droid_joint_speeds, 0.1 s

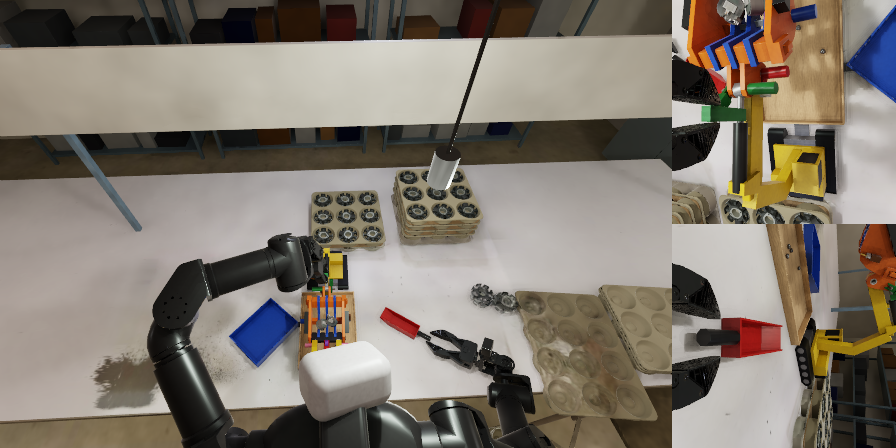R joints 4 -44 6 -55 -39 -33 72, 387 -364 30, 55 79 -25, 82 -57 0, 38. L joints -126 27 -111 -99 -115 -51 39, 510 24 313, 20 -27 -94, 97 -5 22, 16. Camera -57 16 1258, 64 -3 -77, -5 -100 0

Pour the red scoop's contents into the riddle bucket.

[0.00, 0.00, 0.00, 0.00, 0.00, 0.00, 0.00, 0.59, -0.02, 0.03, -0.02, -0.03, -0.02, 0.02, 0.04, 1.00]
